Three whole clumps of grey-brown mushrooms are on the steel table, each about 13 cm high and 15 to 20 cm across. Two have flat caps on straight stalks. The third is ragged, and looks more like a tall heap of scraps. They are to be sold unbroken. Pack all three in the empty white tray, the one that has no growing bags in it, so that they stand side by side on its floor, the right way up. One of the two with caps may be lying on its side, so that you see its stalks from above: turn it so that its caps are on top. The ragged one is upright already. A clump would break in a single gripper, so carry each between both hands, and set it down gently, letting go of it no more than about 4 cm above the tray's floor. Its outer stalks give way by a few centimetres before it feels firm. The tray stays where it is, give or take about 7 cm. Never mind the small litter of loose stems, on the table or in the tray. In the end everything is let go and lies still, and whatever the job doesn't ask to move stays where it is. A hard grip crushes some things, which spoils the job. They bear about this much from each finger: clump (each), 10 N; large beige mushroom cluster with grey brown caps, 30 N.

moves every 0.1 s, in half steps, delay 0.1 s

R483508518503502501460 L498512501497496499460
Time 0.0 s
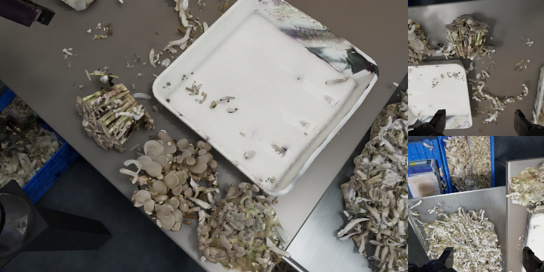C571 R555606209531589534430497571087 L431603340535588533431500572088

R466516535507506503460 L498526504492494498460
R437528562512512504460 L494544506485486495460
R418538584516516507490 L494560509478482495490
R395548608524524509460 L490576511469474491460
R378556625530528510460 L490590514460466489460
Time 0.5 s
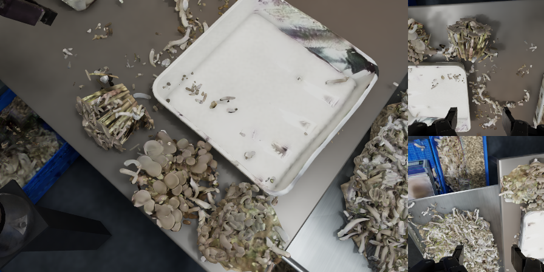C571 R549609215531588536433493574056 L430607340535589530428505569055

R363564639536536513471 L488600515452458487474
R352568648543540516474 L488606515446452484474
R345570653548546517479 L488608515440446483485
R342570655552548519491 L488610515435442482500
R340570656555552520500 L488610515432440481500
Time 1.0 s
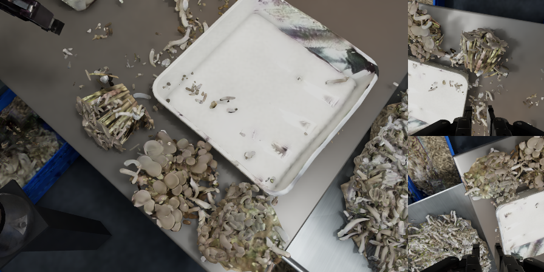C571 R529618236533582546449474582021 L428622342536592515416525548022

R339570658559554522500 L488610515429438480500
R339572658559554522500 L488610515426436480500
R337570658561556523500 L488610515425436478500
R336572656561554523500 L488610515425434478500
R336574656560554521500 L488610515426436480500
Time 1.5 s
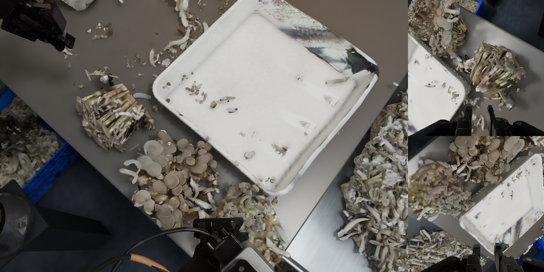C571 R507629260540571558476447581021 L427639345544590494411544507022

R336576653560554521500 L488610515428438479500
R336580653558552521500 L488610515429440480500
R338582652555550520500 L488610515433442483500
R340586651551546518500 L488610515437444482500
R345590645546540516500 L488606515444450485500
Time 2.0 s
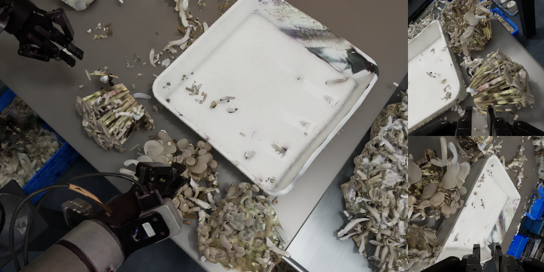C571 R483641283551557564504424565021 L425655347557579479421547461022

R351594639542536514500 L488604515449456487500
R366590625532528511500 L489594512460466489500
R379586613527522509500 L490586511469474491500
R400576593518516506500 L494572509480482494500
R416568578509510504500 L494562506488488496500
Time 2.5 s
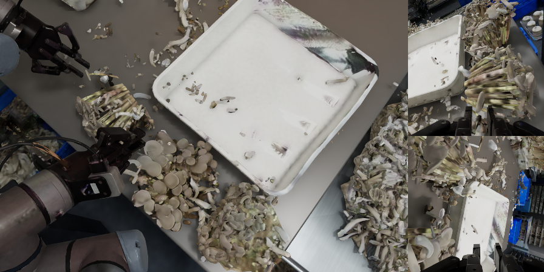C571 R463654303559548565520414547021 L423670349567569474435539435022

R442548555506506501500 L496544505493494497500
R463532535 L497528502
R479518520 L498516501
R489510509 L498508501
R494504506 L500504500
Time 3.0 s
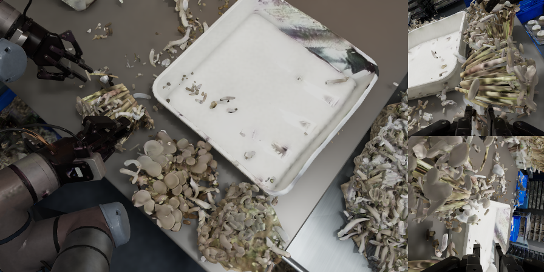C571 R454660311560547565522412543021 L423676350569567474438538431022

R497502502
hold
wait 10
R503520501 L502520499
R504540500 L504540500499500503500
R506566499 L506566499
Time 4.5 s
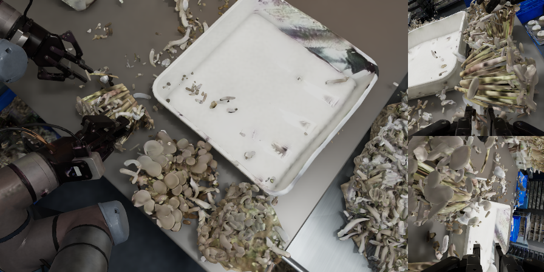C571 R454661312560547565522412543021 L423677350570567474438538431022

R508590497 L506586499
R504600500 L508596497
R503604501 L507600496
R494596509 L511584488
R487586517 L515568479
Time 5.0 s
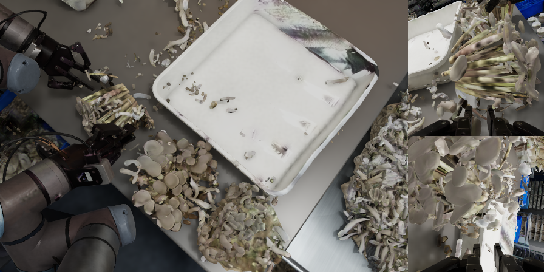C571 R455673312560547565522412543021 L424689350569567474438537431022

R480568524 L521544473
R476550529 L523526469
R476534529 L522512470
R478524525 L519504474
R484516517 L514500482
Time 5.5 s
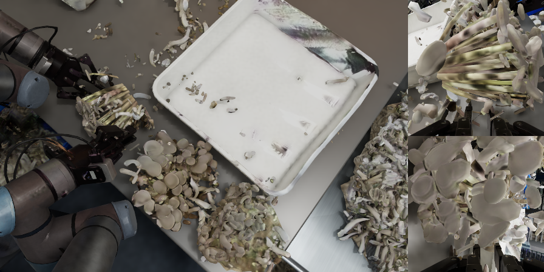C571 R452682315560547565522412543021 L427695346569568474438537431022

R490512511 L509500488
R494508506 L506498494
R495506503
R497504502
R496504500
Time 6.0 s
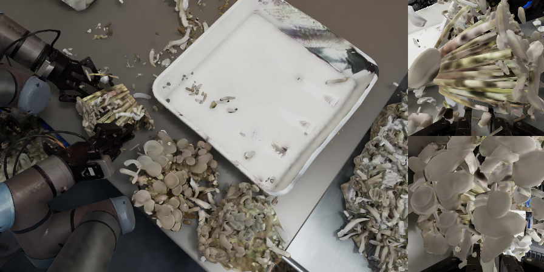C571 R451683317560547565522412543021 L428695344569568473437537431022

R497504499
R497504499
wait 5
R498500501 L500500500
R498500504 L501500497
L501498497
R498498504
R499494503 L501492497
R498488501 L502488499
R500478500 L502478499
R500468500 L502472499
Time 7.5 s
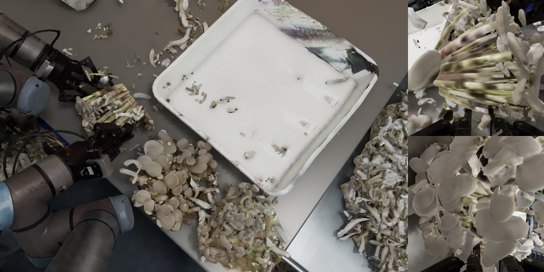C571 R451684317561547564522412543021 L428695344569568474437537431022

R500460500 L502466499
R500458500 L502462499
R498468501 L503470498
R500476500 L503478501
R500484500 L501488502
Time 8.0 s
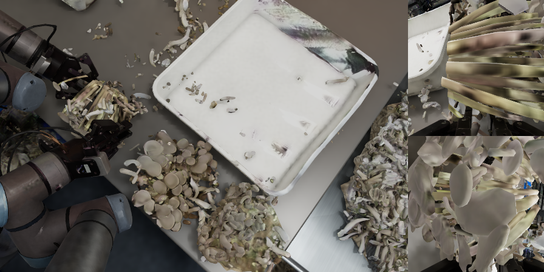C571 R450679317560547564522412543021 L428690344569568473437537431022

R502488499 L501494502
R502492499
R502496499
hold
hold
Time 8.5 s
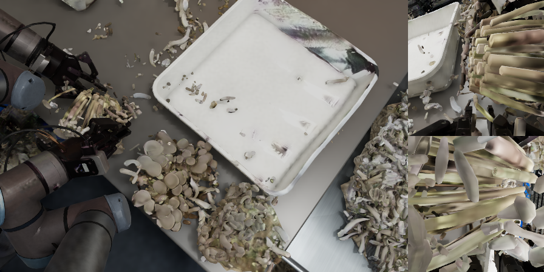C571 R450677317560547565522412543021 L428689344569568473437537431022

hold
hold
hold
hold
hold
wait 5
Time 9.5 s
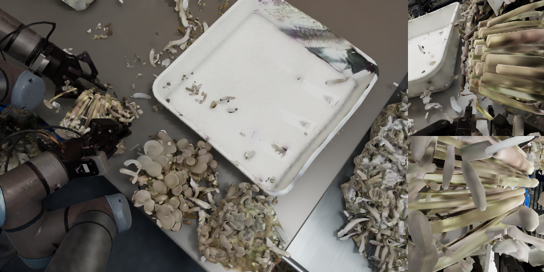C571 R451678317560547565522412543021 L429689344569568473437537431022

hold
L500502500
R500502500 L498504501
R500506500 L498510501
R500510500 L497514502
R502516499 L495520503
R502518496 L494522506
R504520495 L492526510
R505520492 L489528512
R506518491 L486526516
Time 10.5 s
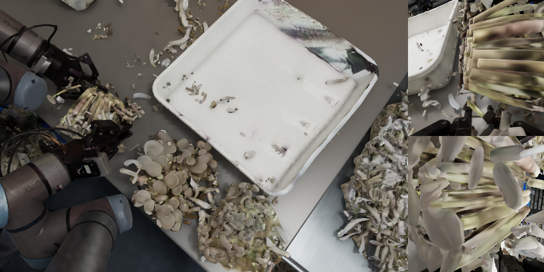C571 R451680317560547565522412543021 L428692344569568473437537431022

R508516490 L484526519
R508512490 L483522522
R510508489 L483520522
R506506491 L487514517
R506504494 L491508512
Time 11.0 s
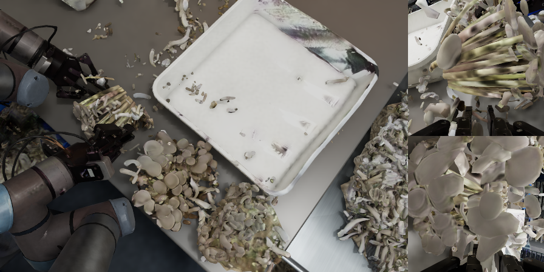C571 R452682316560547565522412543021 L426696347569568473437537431022

R504502495 L495504508
L496502505
hold
hold
hold
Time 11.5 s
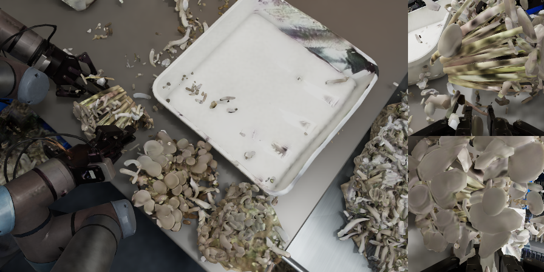C571 R452682315560547565522412543021 L425696348569568473437537431022

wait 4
R498500501500494500500 L500500488499496503500
R499502503500488500500 L500498477499490503500
R498504504500484500500 L501498467501486502500
R495506508500482500500 L502494458500482500500
R492506510500486500500 L507494463500486500500
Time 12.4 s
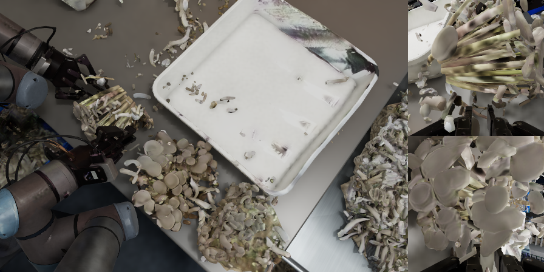C571 R452683315558547567520412544021 L425696346569568475439536429022

R490508511500490500500 L509492469500490500500
R492510510500494500500 L508494479
R494508506 L506496487
R496506505 L505496492
R498504504 L502498496
